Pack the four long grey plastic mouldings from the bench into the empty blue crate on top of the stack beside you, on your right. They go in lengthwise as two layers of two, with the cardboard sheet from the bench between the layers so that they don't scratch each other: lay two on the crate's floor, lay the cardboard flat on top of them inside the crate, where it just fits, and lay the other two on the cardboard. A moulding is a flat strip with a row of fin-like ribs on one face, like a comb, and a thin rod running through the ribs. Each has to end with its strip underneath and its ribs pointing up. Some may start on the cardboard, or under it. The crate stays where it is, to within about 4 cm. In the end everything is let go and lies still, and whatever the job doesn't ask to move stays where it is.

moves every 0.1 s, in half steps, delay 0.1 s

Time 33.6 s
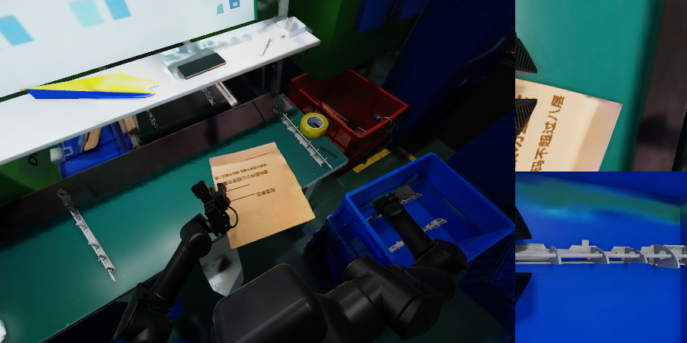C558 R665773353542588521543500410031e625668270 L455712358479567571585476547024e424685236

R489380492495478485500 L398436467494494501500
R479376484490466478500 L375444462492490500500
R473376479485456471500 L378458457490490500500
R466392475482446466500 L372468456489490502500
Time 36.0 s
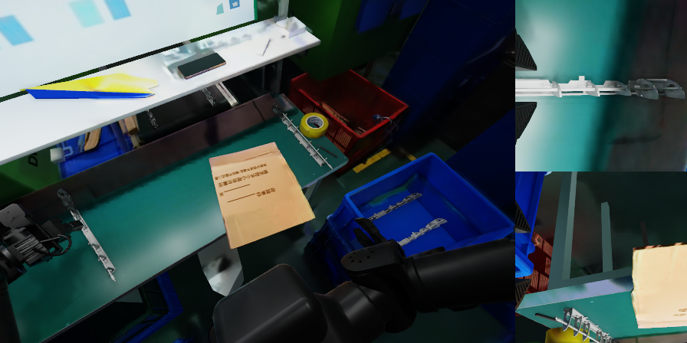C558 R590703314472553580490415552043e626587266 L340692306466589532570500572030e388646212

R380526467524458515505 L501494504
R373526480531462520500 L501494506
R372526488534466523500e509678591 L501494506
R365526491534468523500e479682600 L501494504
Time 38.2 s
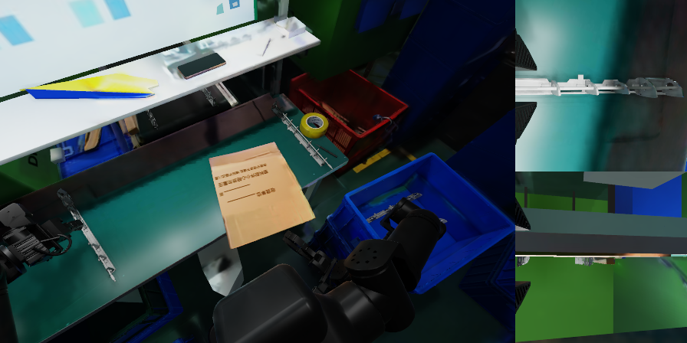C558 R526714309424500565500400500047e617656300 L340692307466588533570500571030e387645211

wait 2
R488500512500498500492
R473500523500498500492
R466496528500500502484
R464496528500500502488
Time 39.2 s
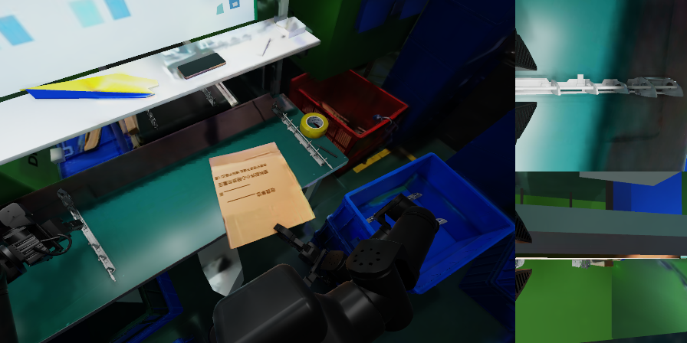C558 R517715317423500564500400501019e614656303 L340692307466588533570500571030e387645211

R498498500500500500486
Re507498493
hold
hold
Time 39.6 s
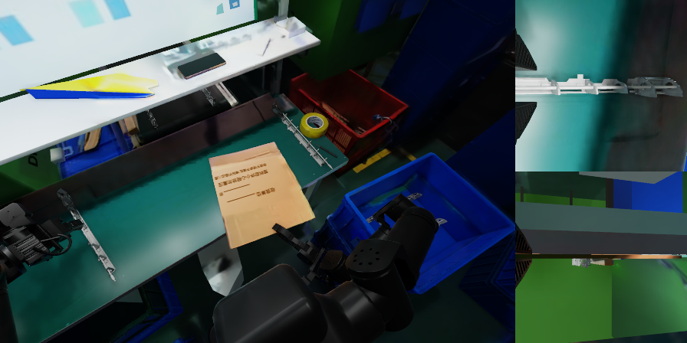C558 R517715317424500564500400500004e614657303 L340692307466588533570500571030e387645211

hold
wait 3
R504472503
R511442504
R540416514502508502497
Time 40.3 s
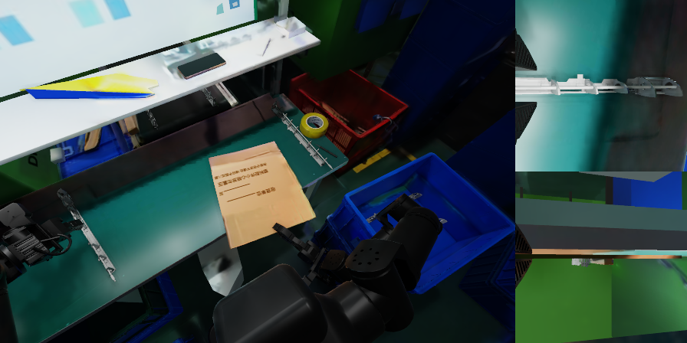C558 R517711317423500564500400501004e617653301 L340692307466588533570500571030e387645211

R565406522502512502497
R588416531503516505497
R605432538503520505497
R613448539502520502497
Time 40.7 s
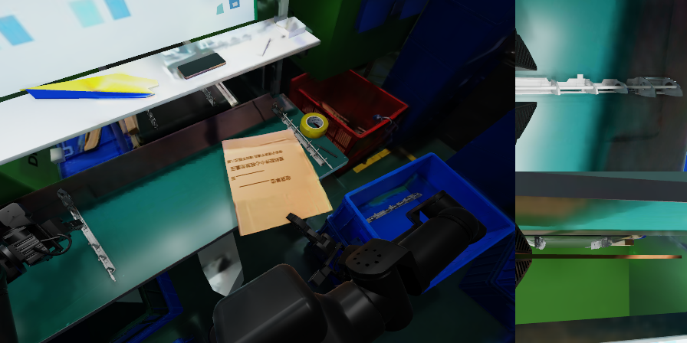C558 R531694322429497571503400499004e627635294 L340692307466588533570500571030e387645211

R617454540502522502497
R619456541502524502497e510406455
R619456541500524502497e502408458
R617458538493524503497
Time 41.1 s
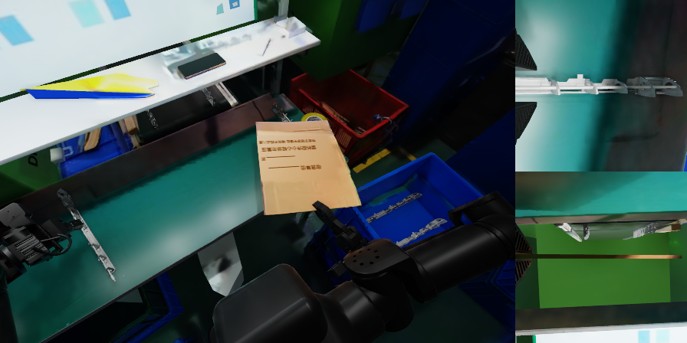C558 R555685330442496581506400500004e632614282 L340692307466588533570500571030e387645211

R619456539489526502497
R617450536486528501497
R617448536481530503497
R618444534475532503497
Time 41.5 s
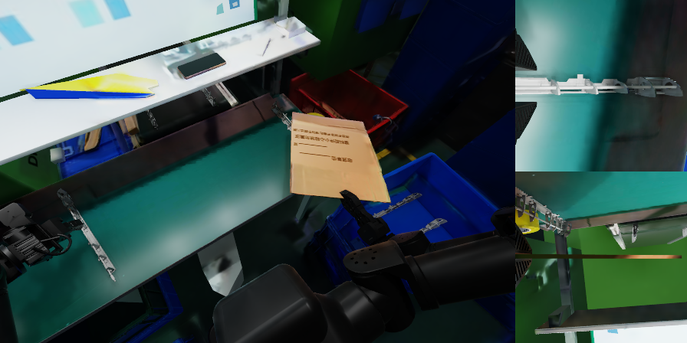C558 R579676337458504591510401509004e628593270 L340692307466588533570500571030e387645211

R616442534469534502497
R615436528467534504497
R612434523466534506497
R613430515470534507497
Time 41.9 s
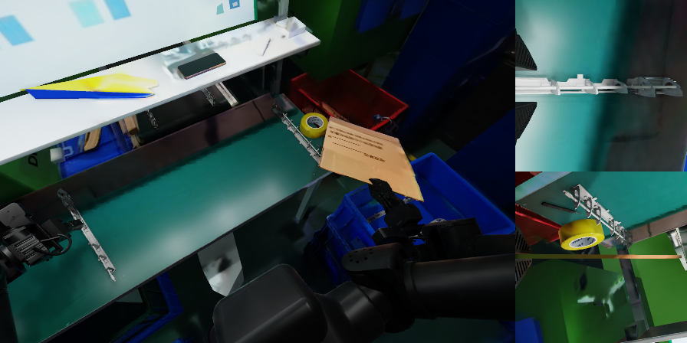C558 R603666343481527595521407530004e613571258 L340692307466588533570500571030e387645211

R613426507472534507497
R615426497474534507497e399446528
R612424490478534510497e408460548
R612426478480534510497
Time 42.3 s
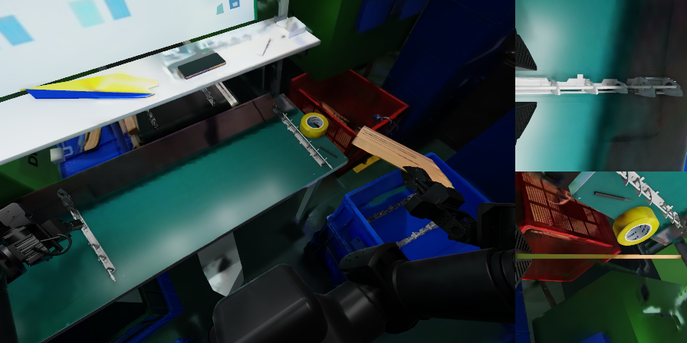C558 R624651344500545589538417542004e593558259 L340692307466588533570500571030e387645211

R611424470482534511497
R611424464486536512497
R610426458486536512497e463504577
R605436449486532512497e479506557
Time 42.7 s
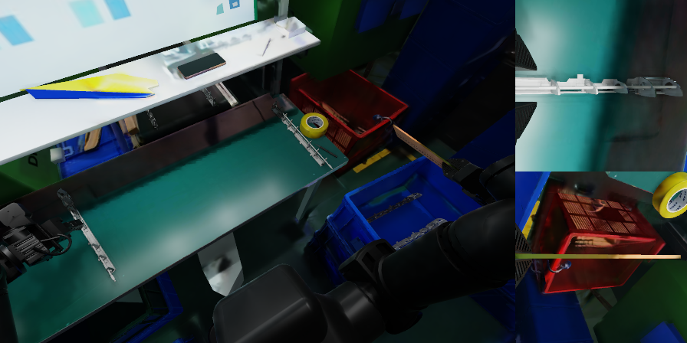C558 R645636339515556581557428540004e581554268 L340692307466588533570500571030e387645211

R603448440486530510497
R577468445493520507497
R551486455497512504497
R529496473500506502497
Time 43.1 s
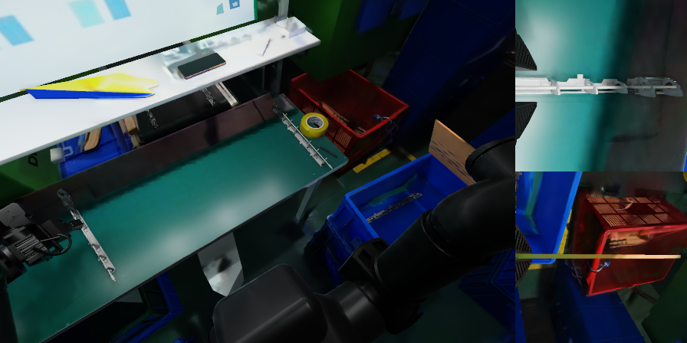C558 R662628328523564573568436535004e579555273 L340692307466588533570500571030e387645211

R512496490
R504498499
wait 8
R500528498
R500560498502502498497
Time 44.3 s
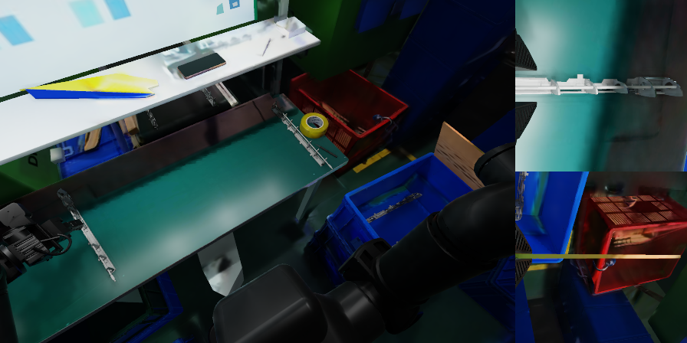C558 R665628326525564573569436533004e582555272 L340692307466588533570500571030e387645211

R497588493
R495594493
R495596495498500500497
R494594497e550516483
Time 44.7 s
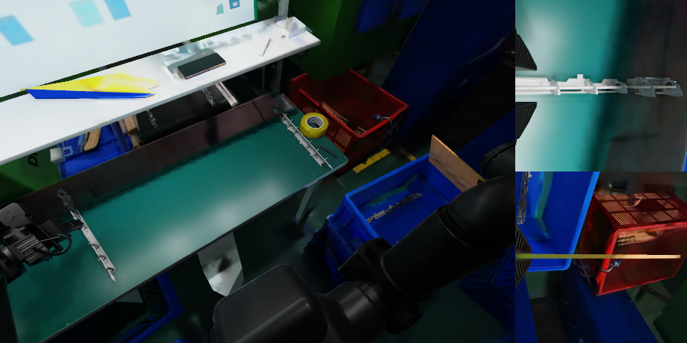C558 R665644325527563573568434532004e590559276 L340692307466588533570500571030e387645211

R492594499e551518475
R491590502504498501497
R492592500
R494592501
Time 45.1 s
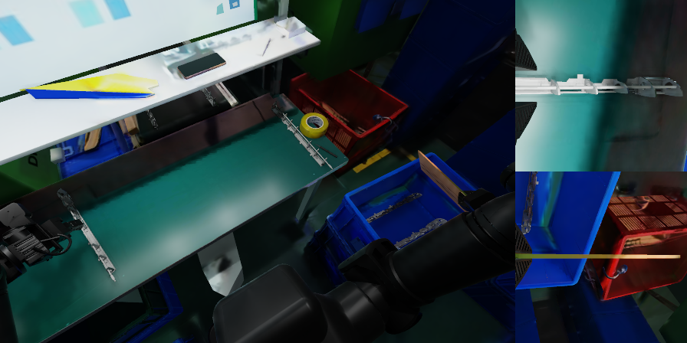C558 R665663324527562573567433532004e601564273 L340692307466588533570500571030e387645211

R497584504500500500497
R499578504
R501568506502498500497
R505562507502498498497
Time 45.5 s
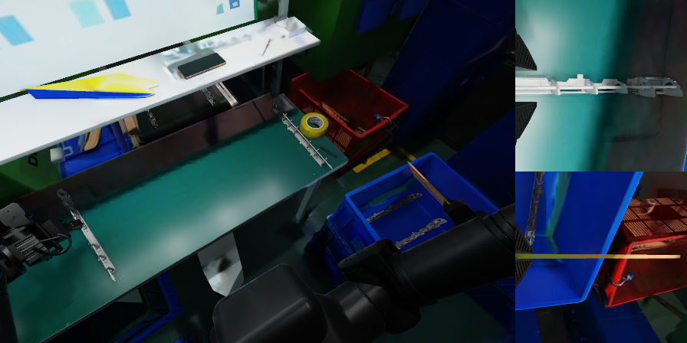C558 R666679325528562574567433531004e611572273 L340692307466588533570500571030e387645211

R509558508
R509554508
R511552508500500498497
R511552506
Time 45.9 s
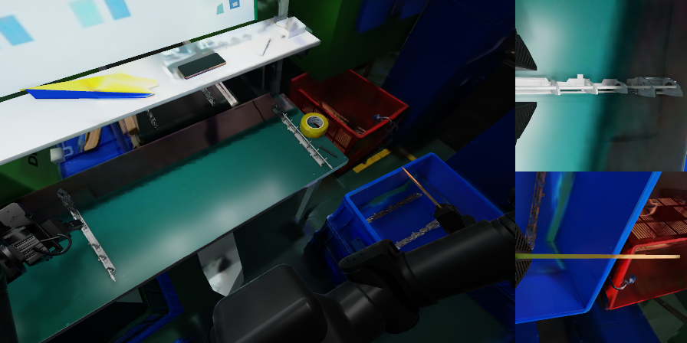C558 R668690326529561574566431530004e619580274 L340692307466588533570500571030e387645211

R505538505
R504522503
R506520501500500498514
R506526501500500498514
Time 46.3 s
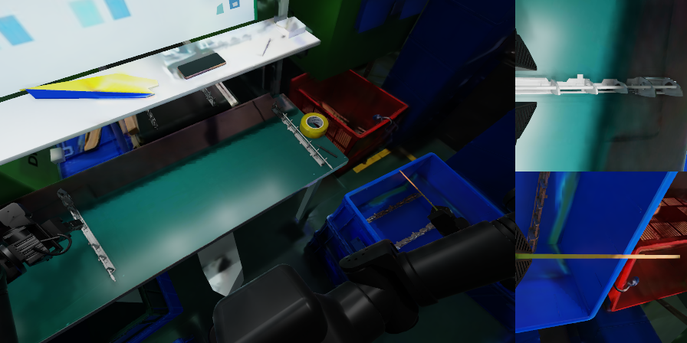C558 R670697327529560574566431530005e623585275 L340692307466588533570500571030e387645211

R498526498494504497528
R493520493489510496521
R479528490482512501529
R472542487477514506520
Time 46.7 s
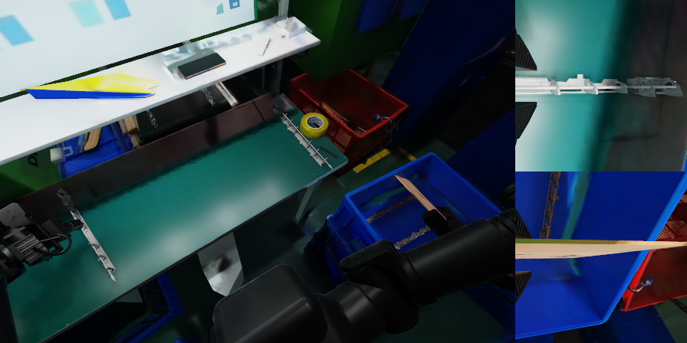C558 R670702326535563569566431530032e623586278 L340692307466588533570500571030e387645211

R470554486474514507529
R472558489474514507521
R473562491472512507529
R475568491472512507520
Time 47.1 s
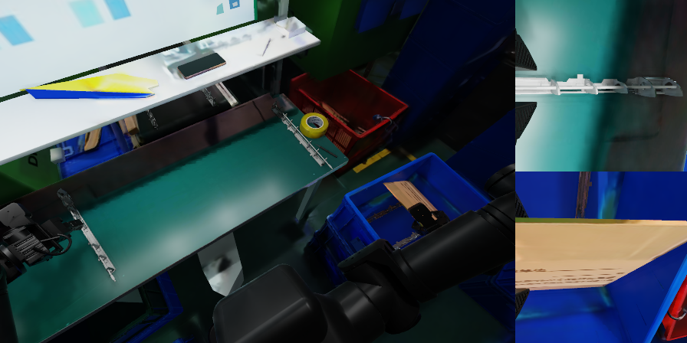C558 R666713323539576552573440533063e619584284 L340692307466588533570500571030e387645211

R479572494474510507527
R481574494474508507519
R487572495477508506522
R487572495477508506514
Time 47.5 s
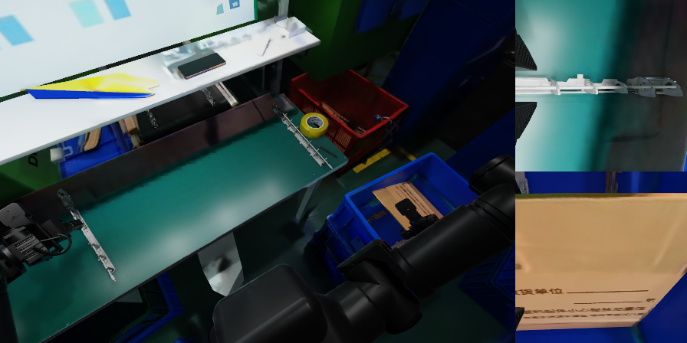C558 R663727320539586533578450537092e619589290 L340692307466588533570500571030e387645211

R485572493480506507512
R481570494482504507507
R478570490486502510500
R475568491490500512500
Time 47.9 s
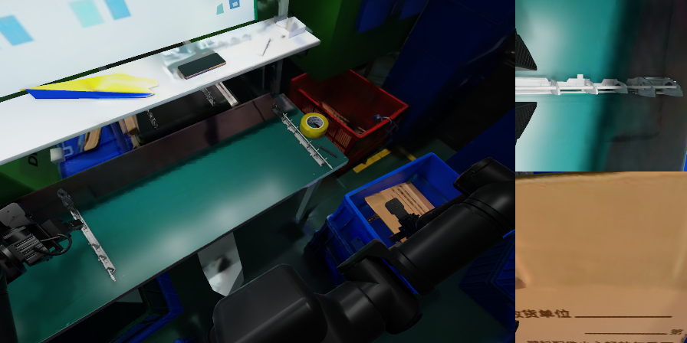C558 R660742318537591519582459539107e621598295 L340692307466588533570500571030e387645211

R480566488492500513500
R479564490493500513500
R485554493494500509500
R489546496497500506500
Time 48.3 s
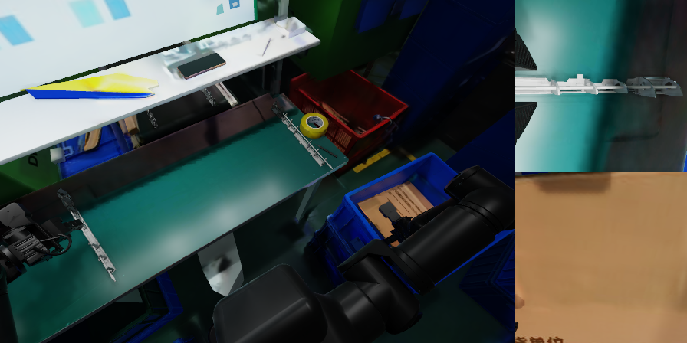C558 R656755316529595514586468541107e624608296 L340692307466588533570500571030e387645211

R491544496497500506500
R491544494497500506500
R493542497497500506500
R493542497
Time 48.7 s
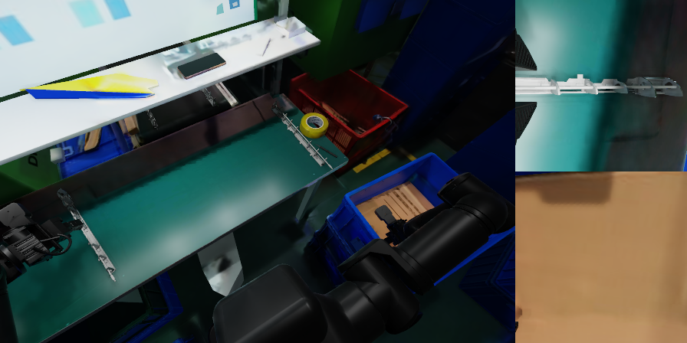C558 R654764315525596512587473541107e626616297 L340692307466588533570500571030e387645211

R494542497497498504500
R494544497497498506500
R496544497497500506500
R498542498497500506500
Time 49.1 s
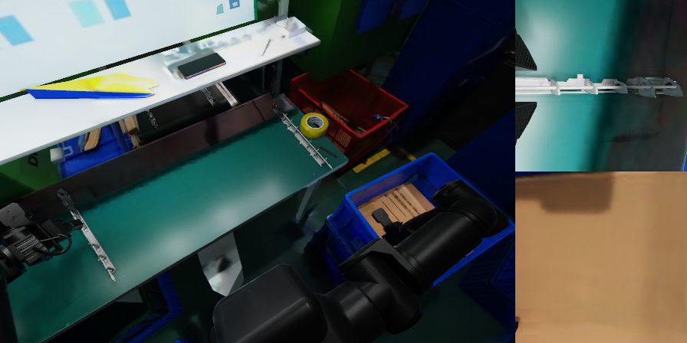C558 R653773315521597510588476542107e627624296 L340692307466588533570500571030e387645211

R498524500
R500508500
hold
hold
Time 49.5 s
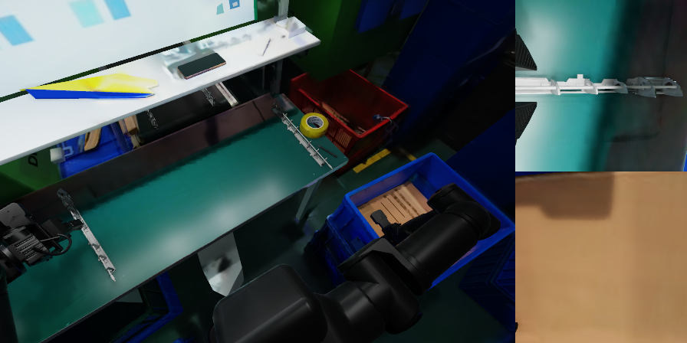C558 R653777314519598509588478542108e627629296 L340692307466588533570500571030e387645211

L497524504
L495546505
L497562506498500498500
L497566506
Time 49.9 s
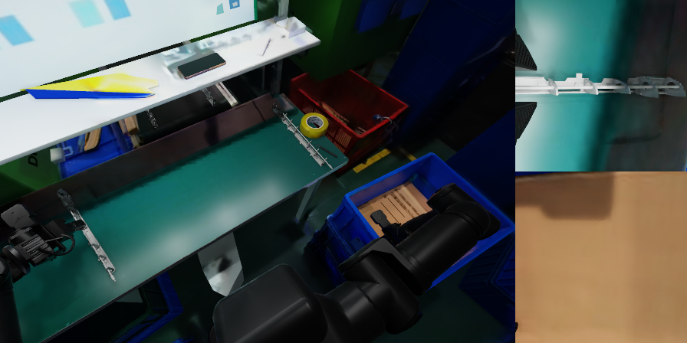C558 R653777314519598509588479542108e627629296 L339696308466588534570500572030e388646212

L497562504
L496556499
L498544498
L501538496
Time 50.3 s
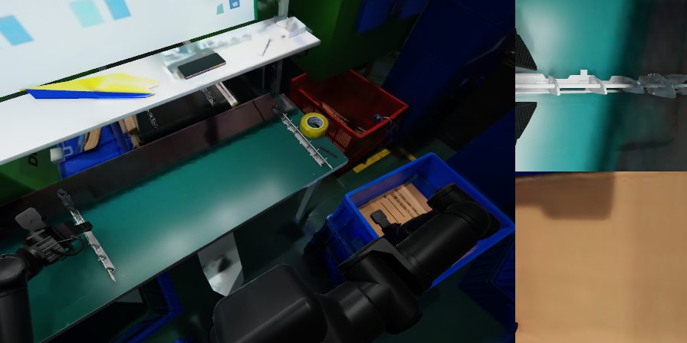C558 R653777314519598509588479542108e627629296 L338706310466588533570499572030e388649213

L501524496498500500470
L503512496498500500470
L501506496498500500479
L501506496
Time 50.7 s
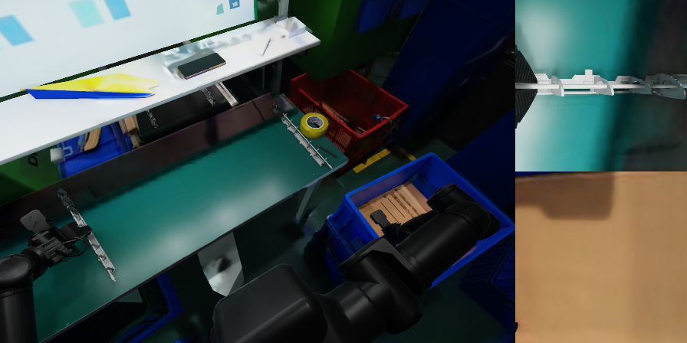C558 R653777314519598509588479542108e627628296 L338709310467588533570500572005e389650213

L501506496498500500495
L501508496498500500495
L501508496
L501506496
L501506496
L501506496
L501508496
L501508496
L501506496
L501506496
L501506496
L501506496
L501506496
L501506496
L500506498
L500506498
R494472501 L500476498
R486444499 L500448498
R488404510 L524420515500504498495
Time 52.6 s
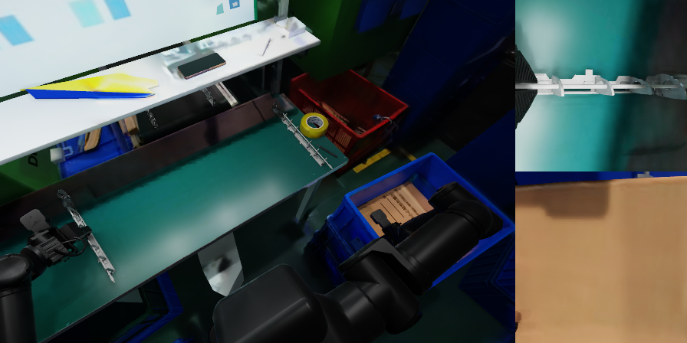C558 R652774314519598509588479542108e627624296 L338708309467589531570501571005e389649214

R488380518498500498500 L549406530498508498495
R480372533493500495500 L584430550497516495495
R466376542487502493500 L607460561495520495495
R449380557483502491500 L621486559491522494495
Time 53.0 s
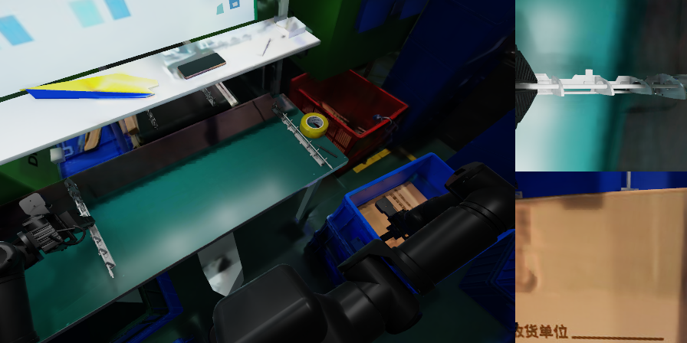C558 R649750317523597504588478542108e622604297 L352695315472591530575501566005e389646220

R443384565480500488500e445430522 L623492558489524494495
R431394575483498491489e444446526 L621494557491522494495
R433398577489498494489 L619494559493520495495
R428408580503496507481 L618496557494518497495e523480551
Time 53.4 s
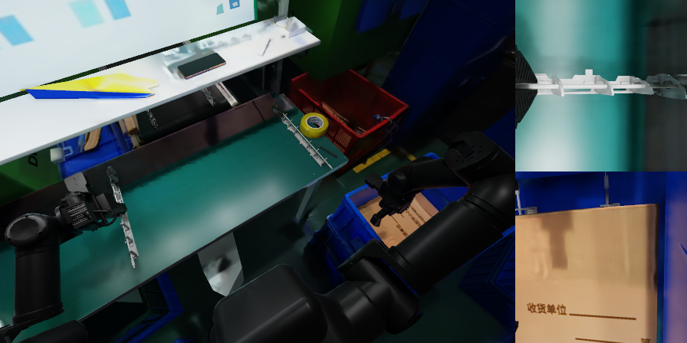C558 R638727329529595490587478543104e613589299 L378694326482595526585502552005e394645232

R427414588515494515486 L619494559494516497495e523476549
R430424582530494526484 L618492557498512500495
R428432582540492534490 L621492559502508500495
R438446568542494536488 L623494558504506501495
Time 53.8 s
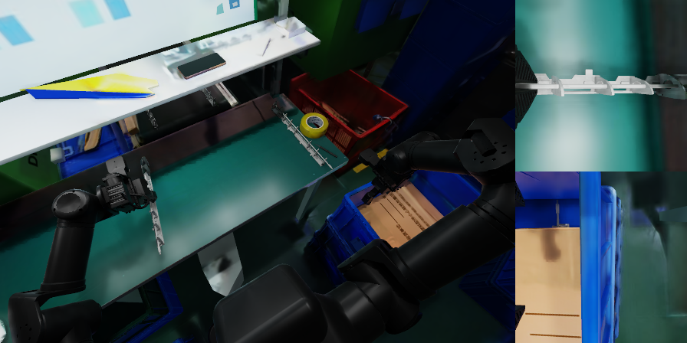C558 R622711347516599506588483545085e610581292 L402694338486596525590502544005e400643243

R443454563542494536492 L627496559506504501495e535496543
R449462556542494536490 L623496558509500504495e533494539
R452466552544494537493 L621490557513498507495
R452470552544494537491 L625494558515496505495
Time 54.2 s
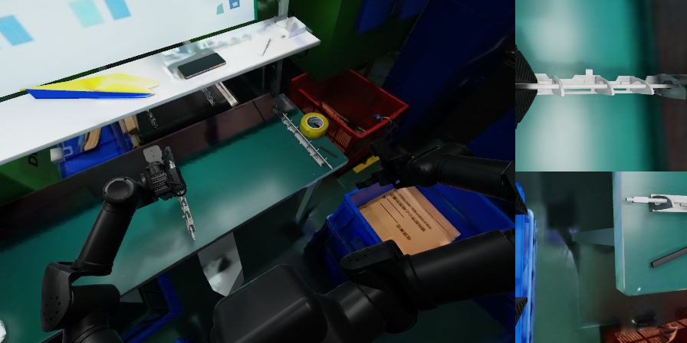C558 R611702362489592537588492546073e619580277 L427693350484594529590502544005e408644252

R447472553542494536493 L628502557517494505495
R437472564540494538488 L617524550515494505495
R431468575540494538491 L611540547514496503495e560508538
R427468588531494530485 L564562526506498501495e533504520
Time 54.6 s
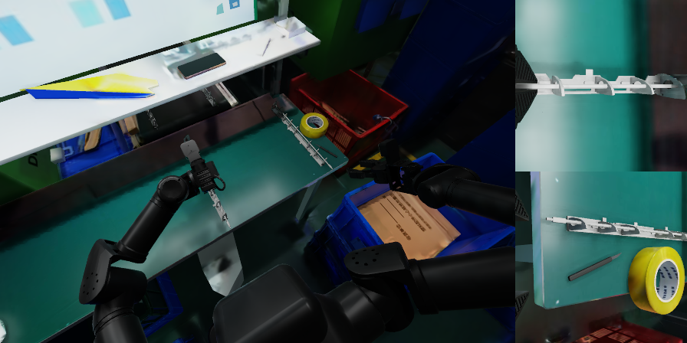C558 R599694376465570562587500549062e627590271 L452696361479590539588500548005e419649261

R421470593522494522488 L517568509
R413468604506496509482 L493556503
R415474606491498496487 L502542500
R418476601481498484485 L504518503502500498509
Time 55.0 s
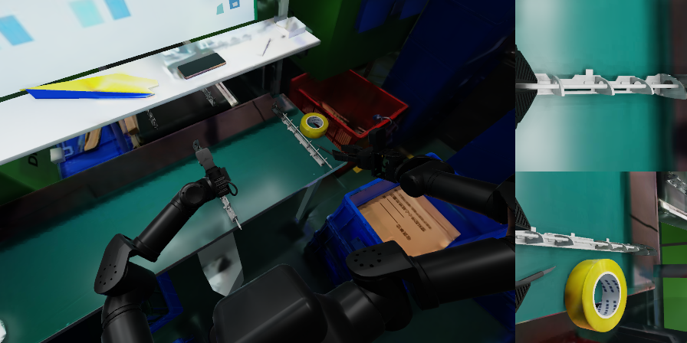C558 R584690395456560567586505552045e630602280 L457708363477589540588501548005e423651263

R447482563482500486490 L502504502e494482501
R445480557484498487494 Le491476502
R465494546481502484500
R446488551488496490500 L498498500500500500514
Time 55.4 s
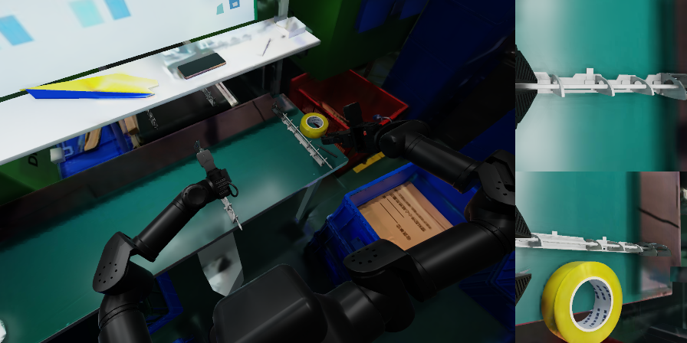C558 R574688408465575557586501551033e625614296 L457710364478589541588500548005e423649263

R456498551483502491500 L500498500500500500513
R428506568470508488500 L500496502502500500509
R412504569475506491500e329546629 L499496504502500500517e495480503
R396500564481500492500e344490605 L500496502500498498515e495476503
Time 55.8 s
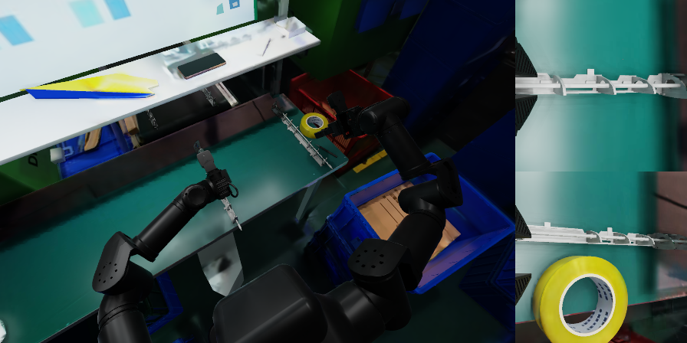C558 R569693417475585546587499549033e611637313 L457711363478589540588500548019e423649263

R425486541493498495500e404476557 L495492503502500500511
R471482513 L499492504
R508496501 L501494504
L501494504
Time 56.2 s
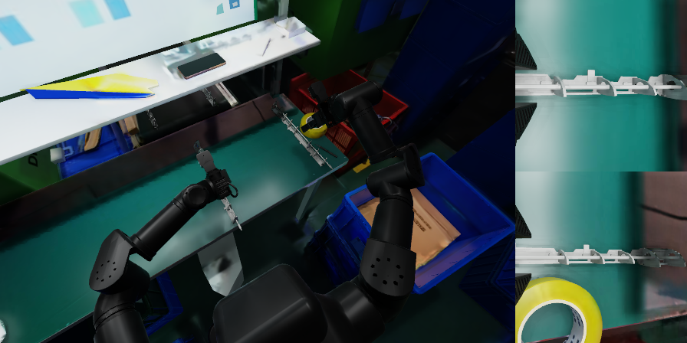C558 R558692424477588542587499549033e594636325 L457710363478589540588500548031e422646263

L502494502
L502494502
L501494504
L499494504
L499494504
L501496504
L502496502
L502494502
L502494502
L501496504
L501496504
L502494502
L502494502
L502494502
L502494502
L501494504
L501496504
L499496504
L502496502
L502496502
L502496502
R497522506 L502496502
R496544509498500502500 L502496502
R494560509 L500496502
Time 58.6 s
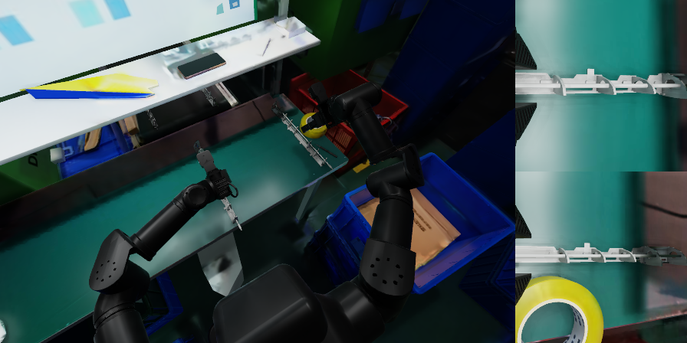C558 R558694425477588541587500549033e593637325 L457710363478589540588500548031e422646263

R494562511 L500496502
R492556509
R495550505
R495538503
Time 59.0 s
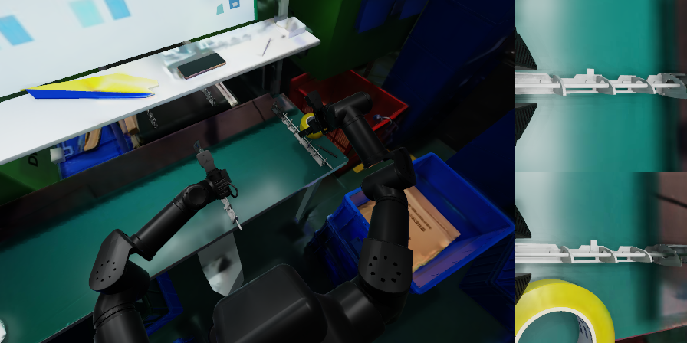C558 R557706427477588541587500549033e591641325 L457710363478589540588500548031e422646263

R498530500
R498514502500500500467
R500504502500502500467
R498498502502500500477
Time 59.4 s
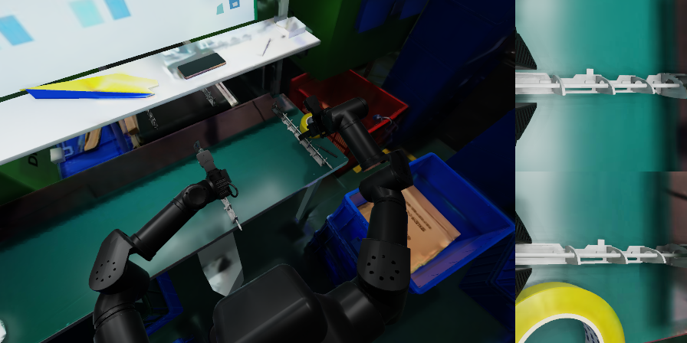C558 R557711427477589540587500549014e591643325 L457710363478589541588500548031e422646263

R498498502502500502495
R498498502500500502495
R498498502500500500495
hold
